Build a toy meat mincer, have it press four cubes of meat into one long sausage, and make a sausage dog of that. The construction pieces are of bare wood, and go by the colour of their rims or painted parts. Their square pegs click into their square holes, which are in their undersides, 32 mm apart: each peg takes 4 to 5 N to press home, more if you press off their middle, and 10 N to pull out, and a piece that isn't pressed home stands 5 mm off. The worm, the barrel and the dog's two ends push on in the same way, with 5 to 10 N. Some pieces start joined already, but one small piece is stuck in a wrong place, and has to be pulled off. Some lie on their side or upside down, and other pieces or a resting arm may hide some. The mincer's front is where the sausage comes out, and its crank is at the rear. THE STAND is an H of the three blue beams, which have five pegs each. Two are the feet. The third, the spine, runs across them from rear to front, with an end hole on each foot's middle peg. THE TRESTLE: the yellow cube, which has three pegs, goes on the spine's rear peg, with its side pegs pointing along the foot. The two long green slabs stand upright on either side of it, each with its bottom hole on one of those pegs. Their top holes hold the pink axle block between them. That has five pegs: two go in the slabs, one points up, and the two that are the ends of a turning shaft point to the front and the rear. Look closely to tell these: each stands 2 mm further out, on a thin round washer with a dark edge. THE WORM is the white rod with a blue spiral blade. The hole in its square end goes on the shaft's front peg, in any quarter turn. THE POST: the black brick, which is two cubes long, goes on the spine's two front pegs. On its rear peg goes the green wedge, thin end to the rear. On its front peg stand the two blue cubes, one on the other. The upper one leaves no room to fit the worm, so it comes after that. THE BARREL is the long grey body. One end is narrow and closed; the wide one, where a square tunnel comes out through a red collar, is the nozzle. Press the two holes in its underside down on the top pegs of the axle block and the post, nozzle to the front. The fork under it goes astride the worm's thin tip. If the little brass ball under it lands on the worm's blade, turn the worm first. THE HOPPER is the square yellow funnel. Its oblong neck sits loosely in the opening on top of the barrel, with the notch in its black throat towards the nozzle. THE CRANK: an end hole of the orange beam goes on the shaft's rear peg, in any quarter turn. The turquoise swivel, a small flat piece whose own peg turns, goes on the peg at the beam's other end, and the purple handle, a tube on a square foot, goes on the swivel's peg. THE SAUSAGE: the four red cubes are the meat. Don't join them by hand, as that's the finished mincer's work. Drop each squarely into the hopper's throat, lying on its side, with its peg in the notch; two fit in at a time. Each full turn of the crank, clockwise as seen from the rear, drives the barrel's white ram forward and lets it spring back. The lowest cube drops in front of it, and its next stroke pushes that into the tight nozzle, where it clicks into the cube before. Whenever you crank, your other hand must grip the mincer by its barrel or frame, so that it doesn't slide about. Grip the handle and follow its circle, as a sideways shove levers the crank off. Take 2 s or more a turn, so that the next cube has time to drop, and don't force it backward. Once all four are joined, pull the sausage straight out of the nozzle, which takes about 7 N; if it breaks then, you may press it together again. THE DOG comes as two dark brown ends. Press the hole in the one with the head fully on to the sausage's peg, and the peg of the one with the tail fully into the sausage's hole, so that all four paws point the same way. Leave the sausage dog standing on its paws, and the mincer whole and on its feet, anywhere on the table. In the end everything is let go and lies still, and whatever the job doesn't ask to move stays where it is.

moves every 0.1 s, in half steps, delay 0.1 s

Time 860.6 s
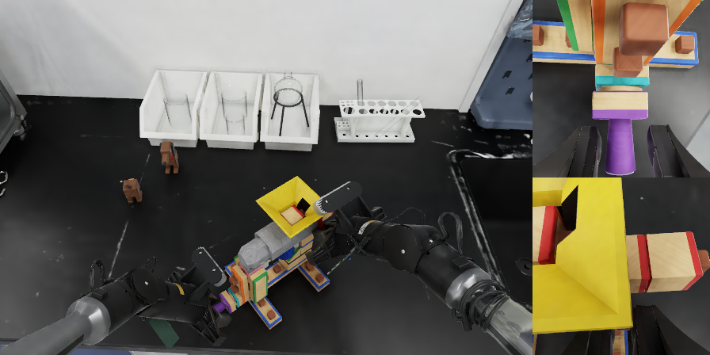C551 R527653346459573555579499561009 L480681317549584523560486421026

L500500500500500500495
L500500500500500500495
L500500500500500500495
L500500500500500500495
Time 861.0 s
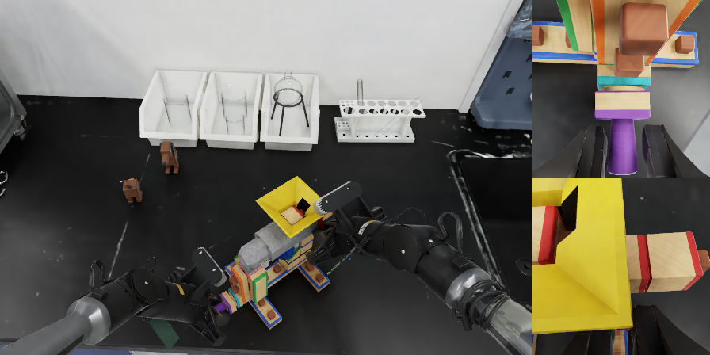C551 R527653346459573555579499561009 L480681317548584523560487421019

L500500500500500500495
L500500500500500500495
L500500500500500500495
L500500500500500500495
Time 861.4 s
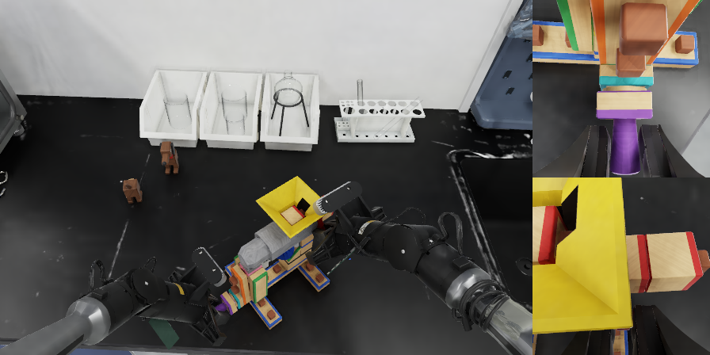C551 R527653346459573555579499561009 L480681317548584523560487421017

L500500500500500500507
hold
hold
hold
